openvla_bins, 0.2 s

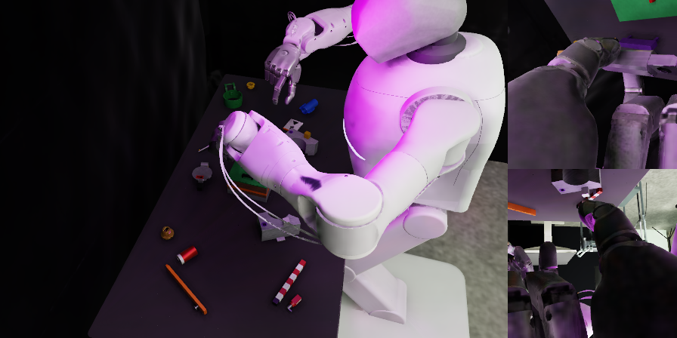R 81 -205 1204, -16 93 32, 72 -11 68, 37, tips -51 -70 201, -48 -116 200, -28 -77 98, -6 -78 91, 12 -85 82. L -35 -75 1115, 38 20 90, -92 9 37, 11, tips -43 87 192, -44 107 193, -26 79 99, -6 81 93, 13 87 83. Camera 994, 0 -69 -72

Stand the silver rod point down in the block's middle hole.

128 128 128 128 128 128 109 128 128 128 128 128 128 128 128 128 128 128 128 128 128 128 136 115 133 147 136 109 0 128 128 128 128 128 128 128 128 128 128 128 128 128 128 128
